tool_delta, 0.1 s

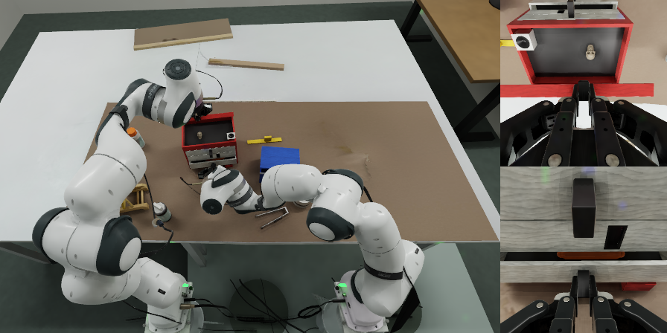R -174 1086 645, -10 58 81, 99 0 13, 13. L -208 810 708, -4 94 34, -99 0 -12, 13. Camera 1130, -1 86 51, 100 1 0

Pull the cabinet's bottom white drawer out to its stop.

R481509466499502501487 L500500500500500500487
